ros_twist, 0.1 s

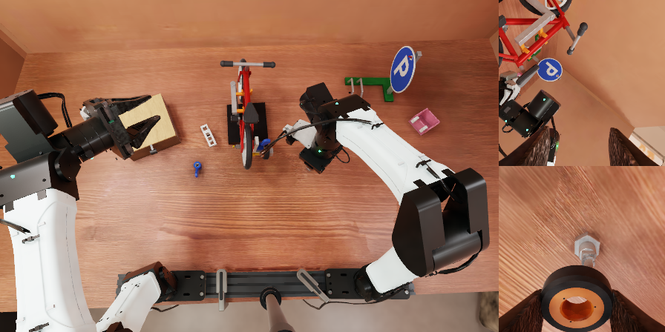R 305 -140 82, -2 -1 -100, 73 -68 -1, 43. L 326 215 331, 65 -70 -30, 58 20 79, 41. Camera 60 23 786, 32 2 -95, -1 -100 -2

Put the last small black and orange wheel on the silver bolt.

right_twist: {linear: {x: -0.007, y: -0.005, z: 0.001}, angular: {x: 0.00, y: 0.00, z: 0.00}}
right_gripper: {position: 0.037}
left_twist: {linear: {x: 0.000, y: 0.000, z: 0.000}, angular: {x: 0.00, y: 0.00, z: 0.00}}
left_gripper: {position: 0.042}
